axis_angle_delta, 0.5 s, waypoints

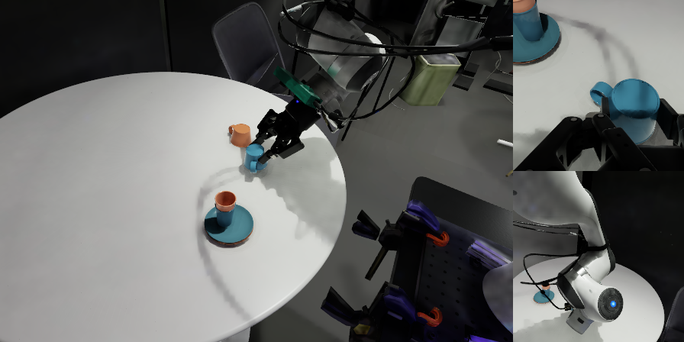R 561 -103 49, 45 59 -67, 80 -61 0, 49. Camera 338 429 519, 28 -68 -68, -88 -46 10

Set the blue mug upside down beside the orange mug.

position: 0.4 0.3 -1.6; rotation: 0.80 -0.57 -0.18 8.7; gripper: 4.0
